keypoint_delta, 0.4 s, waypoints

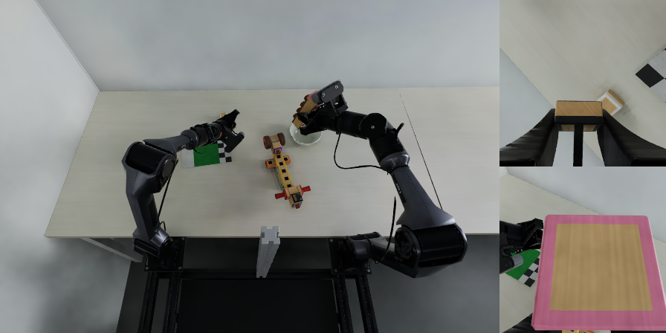R 163 605 510, -54 53 65, 79 6 61, 31. L -82 821 634, 26 69 68, -67 63 -38, 30. Camera 934, 0 88 48, 100 0 0

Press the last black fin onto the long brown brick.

R506536496508489511457508458 L532471454586456502533487481
